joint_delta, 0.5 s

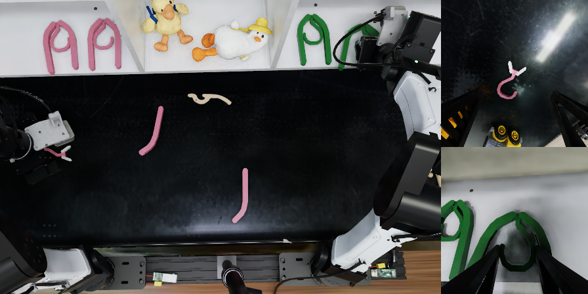R joints -17 110 77 -15 -14 -11, 495 -368 121, 68 3 -73, -1 -100 -5, 46. L joints 29 94 64 -58 9 91, 265 364 79, 10 -12 -99, -88 -47 -3, 92. Camera 67 -9 891, 24 -2 -97, -2 -100 1

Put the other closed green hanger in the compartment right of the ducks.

R515549559500507506454 L513548501520411711500
